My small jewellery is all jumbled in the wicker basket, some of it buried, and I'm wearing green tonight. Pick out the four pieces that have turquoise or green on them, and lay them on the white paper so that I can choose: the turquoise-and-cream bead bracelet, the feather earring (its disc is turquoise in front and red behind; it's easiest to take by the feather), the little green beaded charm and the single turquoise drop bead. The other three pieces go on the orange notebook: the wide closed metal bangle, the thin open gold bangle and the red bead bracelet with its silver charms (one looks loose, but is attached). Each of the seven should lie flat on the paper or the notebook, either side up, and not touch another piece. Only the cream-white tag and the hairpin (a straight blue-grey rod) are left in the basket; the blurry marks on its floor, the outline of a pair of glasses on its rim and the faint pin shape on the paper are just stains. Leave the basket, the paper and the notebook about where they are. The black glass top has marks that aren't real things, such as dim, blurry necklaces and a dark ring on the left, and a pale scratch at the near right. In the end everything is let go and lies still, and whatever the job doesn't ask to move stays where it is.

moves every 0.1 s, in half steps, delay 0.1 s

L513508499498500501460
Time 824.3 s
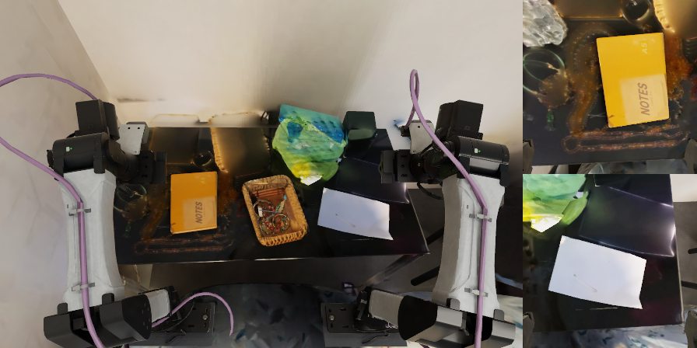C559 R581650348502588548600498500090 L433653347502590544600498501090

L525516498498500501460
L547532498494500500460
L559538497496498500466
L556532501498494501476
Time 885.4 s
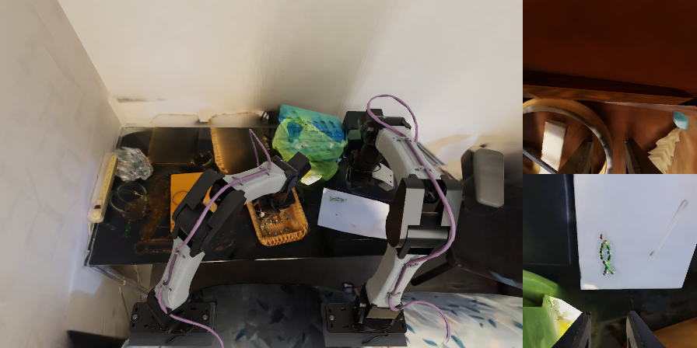C559 R568698364491600498478496402021 L510722357496599512596501528018

R500494500
hold
hold
hold
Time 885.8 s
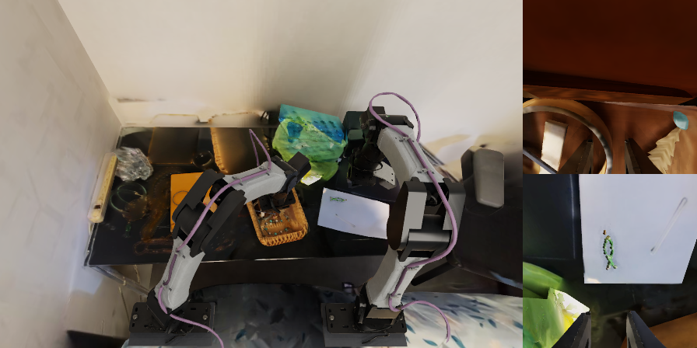C559 R568696365491600500478498402021 L510722357496599512596501528018

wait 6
L499502498498500501482
L499502498498500501482
L498500496498500501495
L497500497498500501495
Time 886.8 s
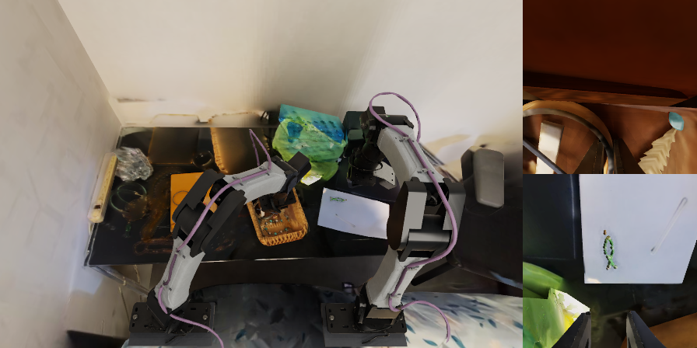C559 R568696365491600500478498402021 L511722357496599513596500528006

L497500497498500501495
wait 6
R496504500500494500500 L498496496
R488504498500490500500 L500492496
R476504495501476497500 L502482495
R464506491503462497500 L506472493
R454506486505450496500 L510456494
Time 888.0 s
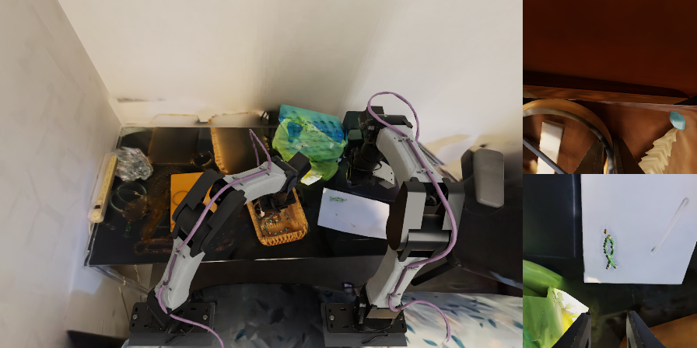C559 R566696365492600500482499402021 L510722357496599512596501528006

R453508480505446496500 L518440497
R454504478504444494500 L523414504505500496495
R455498479507444495500 L522394506506500493495
R471494486507458497500 L518408508508500493495
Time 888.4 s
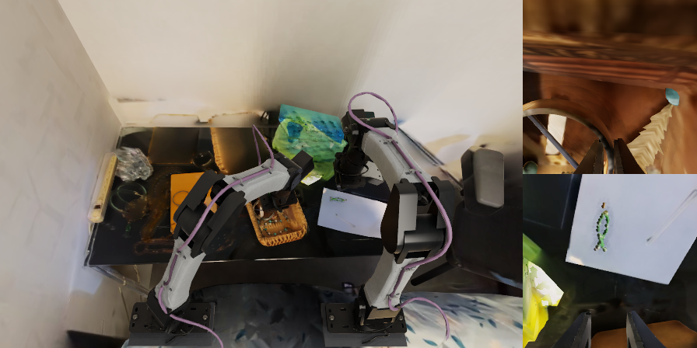C559 R558698363494600499507499400021 L511717355493599509596505528006

R472496483507458497500 L503400512508500493495
R469498482507454495500 L488390513508502493495
R474498485507462495500 L492394518509502490495
R470496484506460498500 L473404528513504488495
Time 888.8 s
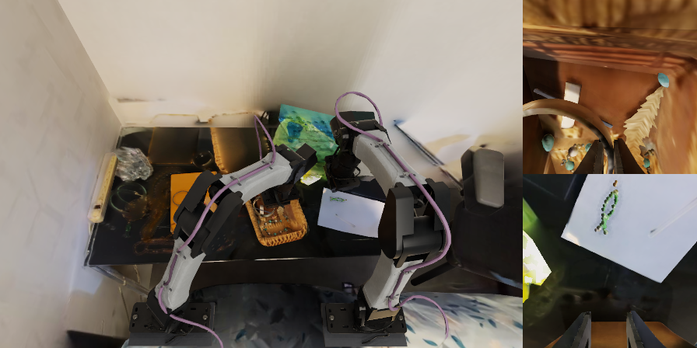C559 R553698362496600500527501404021 L510710355491599507596507527006

R474496485507462497500 L447418534513506488495
R474496485507462497500 L441430535511508489495
R470498484505460496500 L433440538511510489495
R471496486506460498500 L436446539511514489495
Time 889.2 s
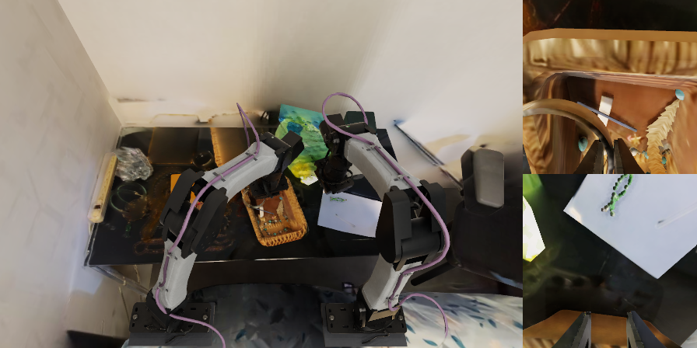C559 R548698360497600501543502410021 L501705359491599507596506528006

R471498486506460498500 L432452540513514488495
R480498489506470498500 L459450536514512488495
R480498487506470498500 L459452538517514489495
R479498485506468498500 L455456544517516489495
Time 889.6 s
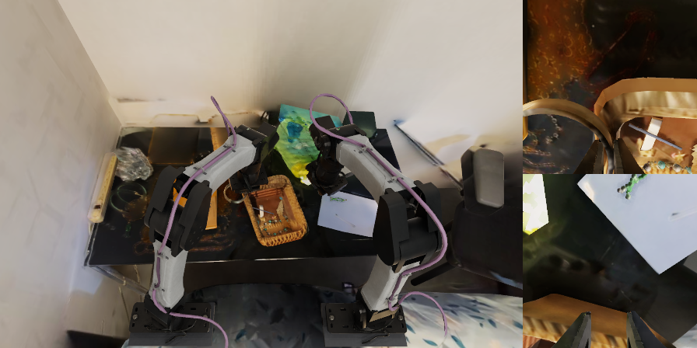C559 R543699359498600502557503418021 L488704362491600504596508526006

R472498485507462497500 L442460547517516489495
R470496484507460497500 L431466554517514489495
R471496486507458497500 L431472554519514488495
R471496486507460497500 L437478553520516490495
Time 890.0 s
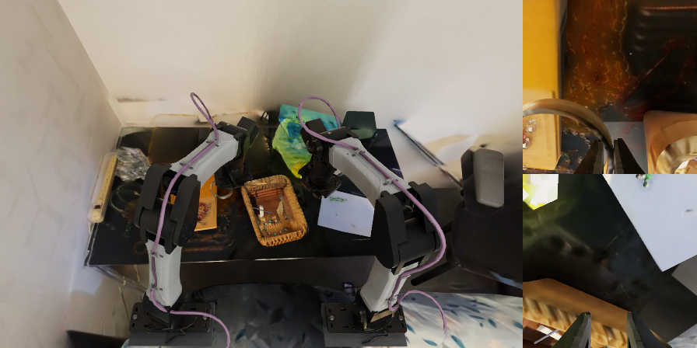C559 R538699358499600503570503428021 L477706366492600502597507522006

R470498484507458497500 L442486554521516489495
R467498483507456497500 L445494557521516489495
R471496486506458498500 L453496556522516491495
R468496485507454497500 L469512551522514491495
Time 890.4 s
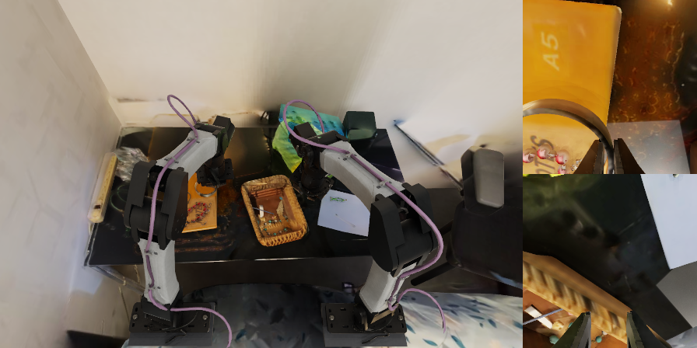C559 R533700356499600505582503443021 L465710369494600502598505519006

R464498486507450497500 L482534546521514494495
R471498488507460497500 L497524540519510494495
R471506488506458498500 L503518540517508495495
R472514490507454497500 L508506542519506494495
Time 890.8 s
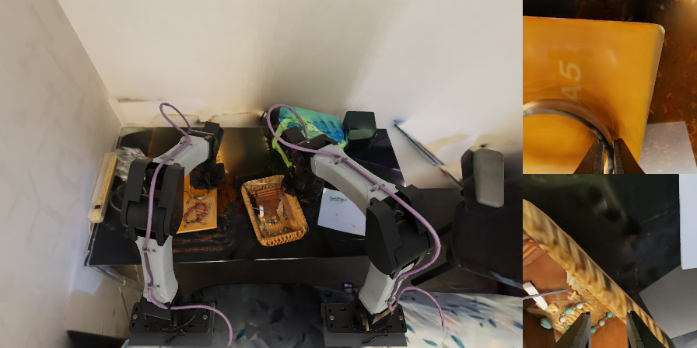C559 R527700354500600507592503461021 L460718370495600503599505515006

R469524487507448495500 L508498542521504494495
R464532486507442495500 L508498542521504494495
R463536489507442495500 L508498542519504494495
R466538490507444495500 L508498542519504494495
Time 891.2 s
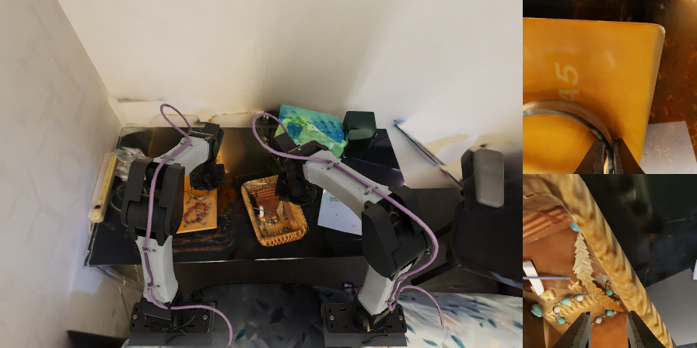C559 R522702352500600509599502483021 L460718370495600503599504514006

R475534493505456496500 L508498542519504494495
R483534494503464497500 L508496542519504494495
R485534495503470497500 L508498542519502494495
R487534494501472497500 L508498542519502494495
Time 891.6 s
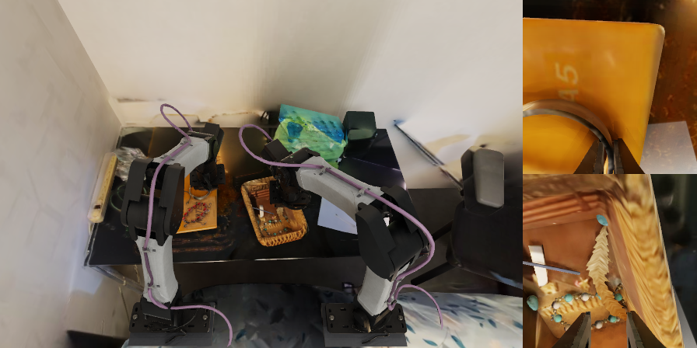C559 R518705351499599512600501503021 L460718370495600503599504514006

R486534493500474496500 L508498542519502494495
R491528493499478498500 L508496542519502494495
R493528492499482498500 L508496542519502494495
R494530491499486498500 L508498542519502494495
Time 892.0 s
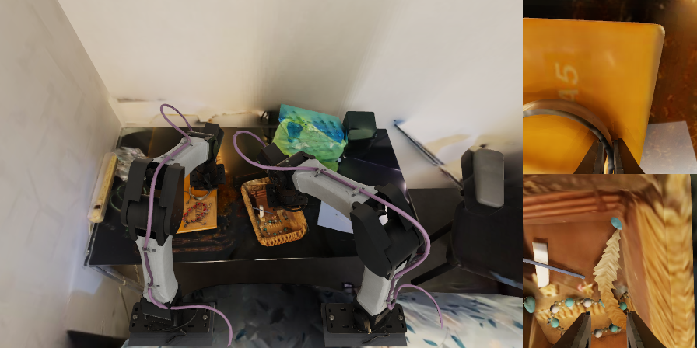C559 R517708351499599513599500513021 L460718370495600503599504514006

R494532490499486498500 L508498542519502494495
R494528490499488498500 L508496542519504494495
R496522491499492498500 L508498542519502492495
R498516494499494498500 L508498542519502492495
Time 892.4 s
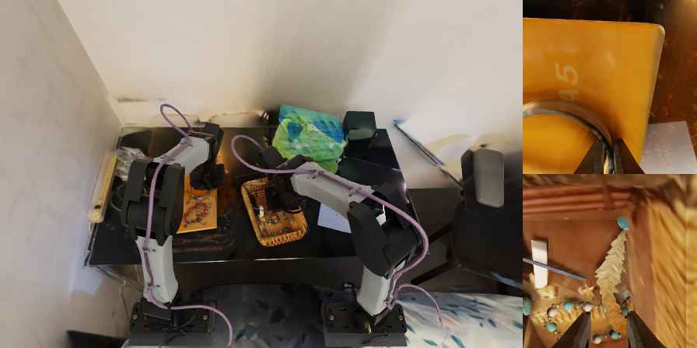C559 R516710351498599513599499516021 L460718370495600503599504514006

R500516494497494499500 L508496542519502494495
R501516491497494499500 L507496543519502494495
R501516491497494499500 L507498543519502494495
R499514492 L508496542519502494495
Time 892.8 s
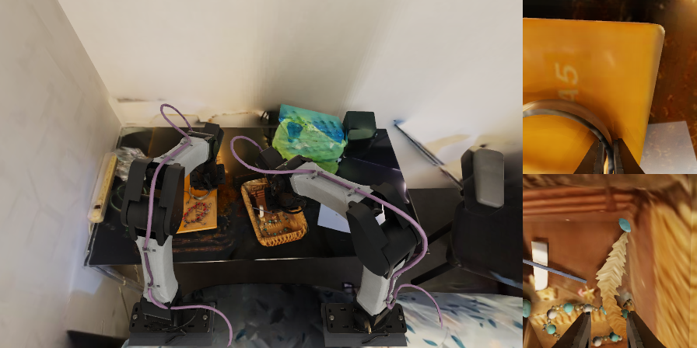C559 R516711351499599513598499517021 L460718370495600503599504514006

R498508494 L508496542519502494495
R497504497 L508496542519502494495
L508498542519502494495
L508496542519502494495
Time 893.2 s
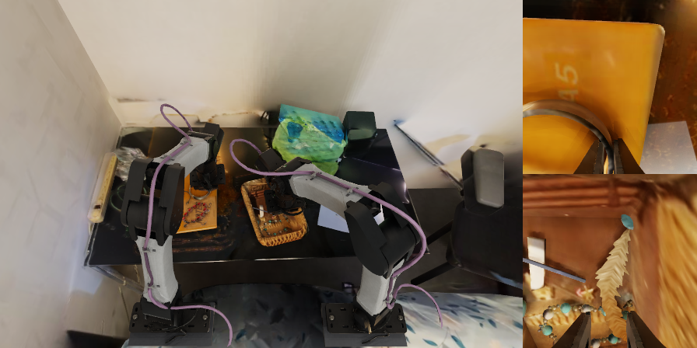C559 R516712350499599513598499519021 L460718370495600503599504514005

L508496542519502494495
L508498542519502494495
L508498542519502494495
R500500500 L500500500500500500495
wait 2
L502500504
L502492506
L502484506
L501476508
L502468510
L506468526511502495495
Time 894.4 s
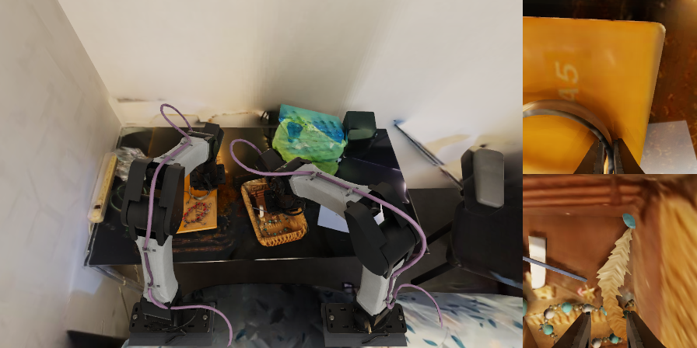C559 R516712350499599512598499519021 L460718369495600502599505514005

L510468541523502493495
L511470549529502491495
L511474549527502491495
L510476552525502492495
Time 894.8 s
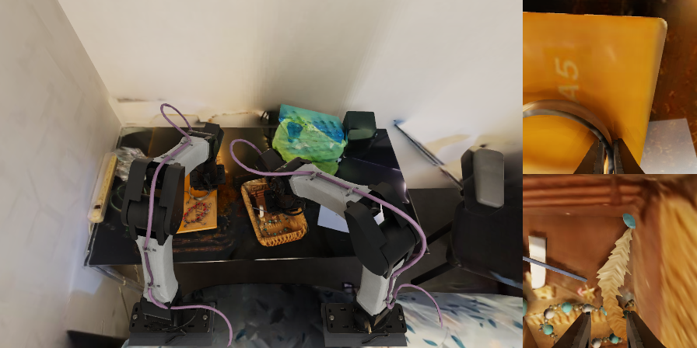C559 R516712350499599512598499519021 L460718369495600502599505514005

L510478552523502493495
L508484553523502493495
L508490553523502493495
L508490553523502493495
L508494553524502495495
L508496553524502495495
L508496553523502493495
L510496552523502493495
L510496552523502493495
L508496553523502493495
L508496553523502493495
L508496553524502495495
L508496553524502495495
L508496553523502493495
L510496552523502493495
L510496552523502493495
L508496553524502495495
L508496553524502495495
L508496553523502493495
L500500500500500500495
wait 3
L502494504507500497495
L501488502511502495495
L500478494517510493495
L498468490520518492495
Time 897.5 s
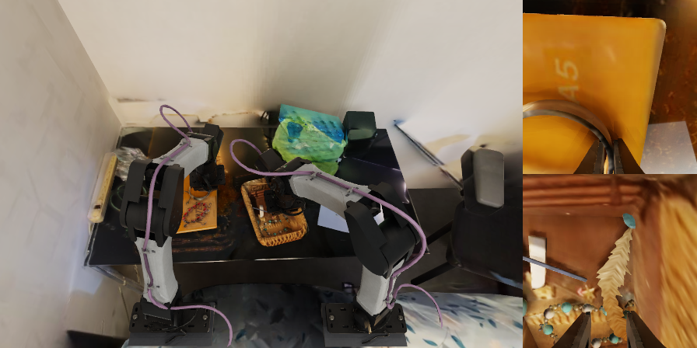C559 R516712350499599512598499519021 L460718369496600505599504514005

L492462481517532493495
L492456480513542495495
L493452488513552495495
L495448493515556494495
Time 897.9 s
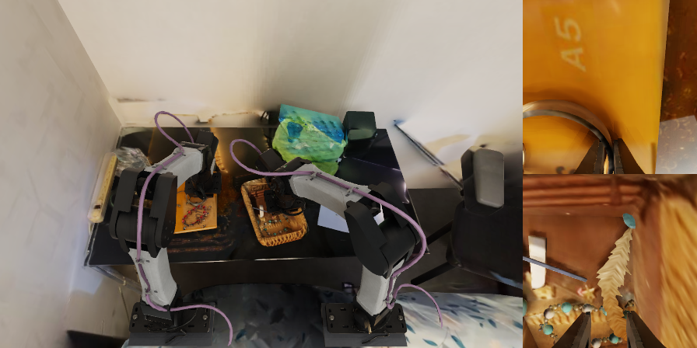C559 R516712350499599512598499519021 L458718363498600506600502500005

L496450502515560494495
L499452507515562494495
L502456514515562494495
L502458516515564494495
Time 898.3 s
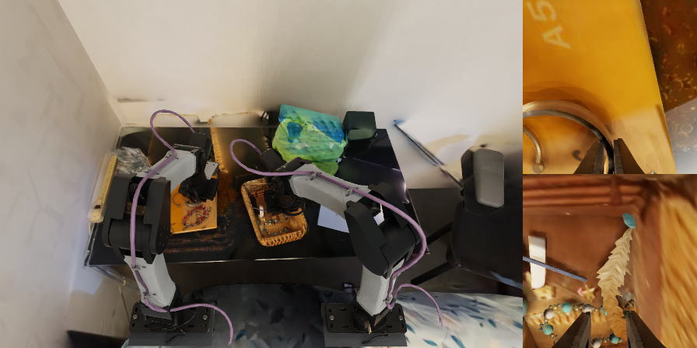C559 R516712350499599512598499519021 L457717360502600505596499474005

L505458517515564494495
L504458520517564493495
L505460524517562493495
L505460528517562493495
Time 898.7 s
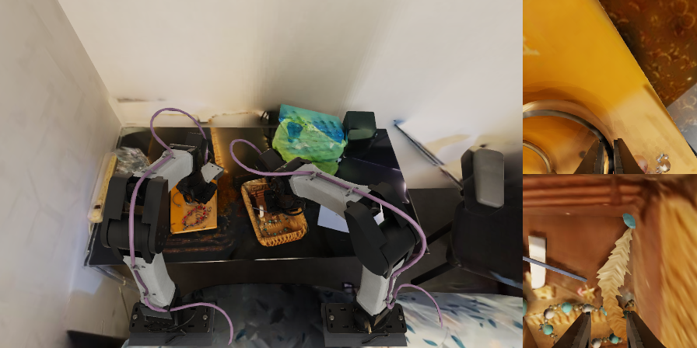C559 R516712350499599512598499519021 L456717359506600503585497447005

L505462535517562493495
L506464541517564493495
L506470541515564494495
L505474539512564493495
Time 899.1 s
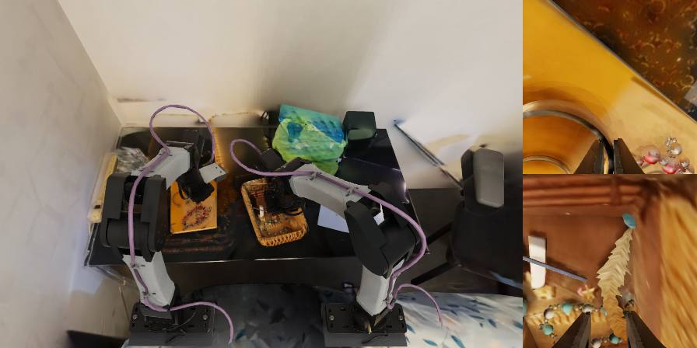C559 R516712350499599512598499519021 L456715361508600502566496425005

L506476536512562493495
L506476536512560493495
L506482532512548493495
L507486527512536493495
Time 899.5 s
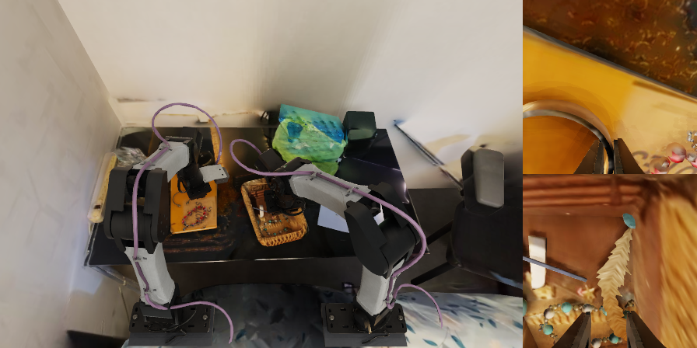C559 R516712350499599512598499519021 L455717363510600500543496410005

L506488526512526493495
L507486527512518493495
L507488527512512493495
L509492527512508493495
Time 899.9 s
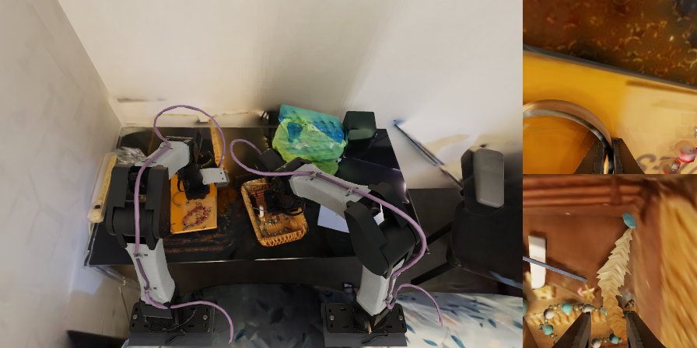C559 R516712350499599512598499519021 L455718363511599498532495405005

L508494525512506493495
L510494524510504494495
L510494524510504494495
L510494524511502495495
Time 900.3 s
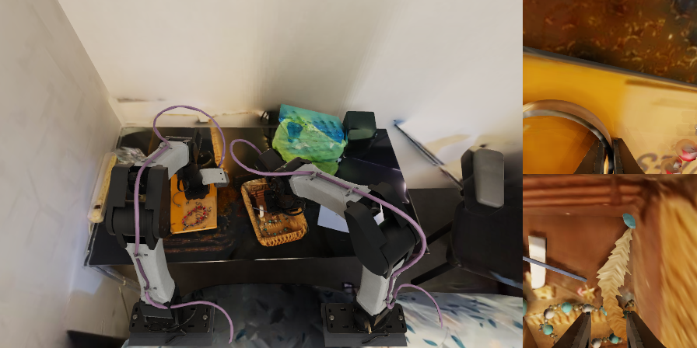C559 R516712350499599512598499519021 L455718363511599498530495405005

L510494524511502495495
L510494524510502494495
L508494525510502494495
L508494525511502495495
L509494522511502495495
L507494523511502495495
L506494521509500496495
